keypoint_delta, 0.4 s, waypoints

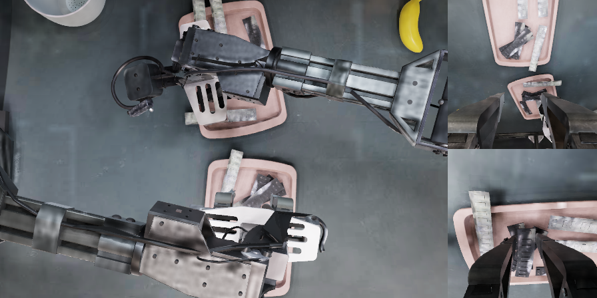R -43 826 148, 3 100 0, -18 1 98, 21. L 15 673 -35, 3 96 26, -100 0 10, 46. Camera 854, -3 100 5, 100 3 0

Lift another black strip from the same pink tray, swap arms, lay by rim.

R514439484480501508511500494 L500500500504500500495500500
